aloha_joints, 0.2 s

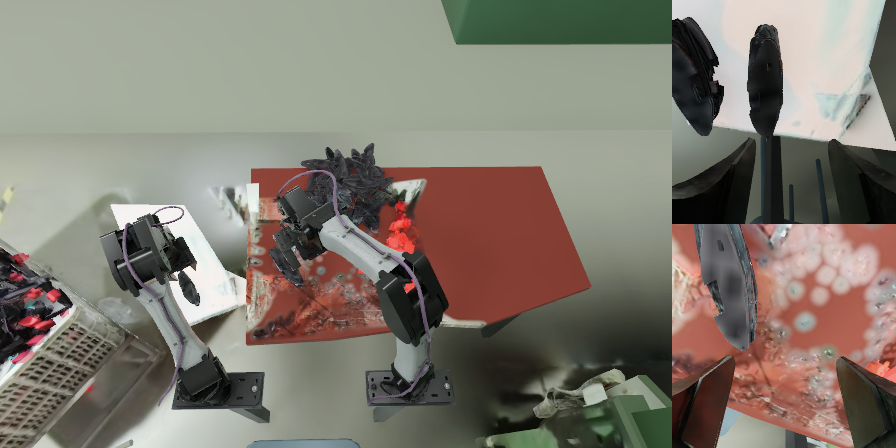R joints 39 103 82 -46 2 5, 309 14 113, 34 22 -92, 55 -83 0, 84. L joints 30 138 81 -19 2 -3, 374 435 -118, 24 9 -97, 53 -84 5, 59. Camera -141 -41 969, 54 -2 -84, -2 -100 1
[0.519, 2.410, 1.414, -0.324, 0.040, -0.055, 0.68, 0.677, 1.793, 1.435, -0.798, 0.039, 0.085, 0.96]

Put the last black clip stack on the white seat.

[0.455, 2.219, 1.313, -0.383, 0.002, -0.140, 0.74, 0.578, 1.686, 1.368, -0.866, 0.030, 0.084, 0.97]
